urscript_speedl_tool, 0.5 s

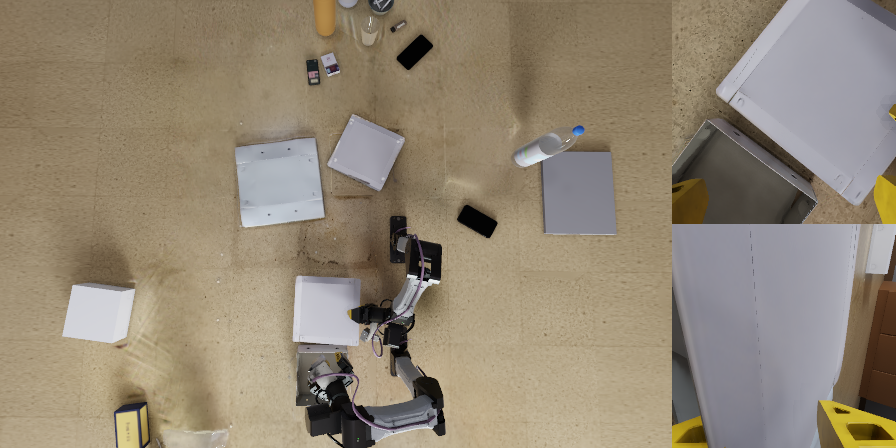R 61 1131 -249, -88 48 1, -48 -88 -1, 29. L -31 947 -373, -30 87 39, 80 0 60, 79. Camera 1237, 0 100 8, 100 0 0

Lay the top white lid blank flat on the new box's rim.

speedl(in_tool([-0.001, -0.046, -0.070, 0.03, 0.00, 0.02]), a=5) # right
rq_move(163) # right
speedl(in_tool([0.000, 0.000, 0.000, 0.00, 0.00, 0.00]), a=5) # left
rq_move(40) # left
